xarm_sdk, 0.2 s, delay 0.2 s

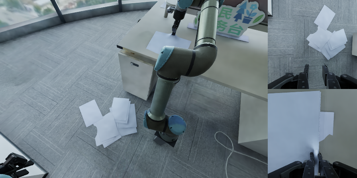R 329 -872 824, -2 -2 -100, 10 -100 2, 9. L 427 244 854, 3 -25 -97, 10 -96 26, 29. Camera 114 -1 1365, 30 -43 -85, -83 -56 0
right.set_servo_cartesian([329.1, -872.3, 823.8, 179.1, 1.3, 5.6])
right.set_gripper_position(85)
left.set_servo_cartesian([427.1, 243.5, 854.1, 165.1, -0.1, 6.1])
left.set_gripper_position(284)

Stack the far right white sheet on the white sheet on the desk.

right.set_servo_cartesian([296.7, -925.9, 791.4, 180.0, 0.0, 5.2])
right.set_gripper_position(0)
left.set_servo_cartesian([427.1, 243.5, 854.3, 165.2, -0.1, 6.1])
left.set_gripper_position(286)
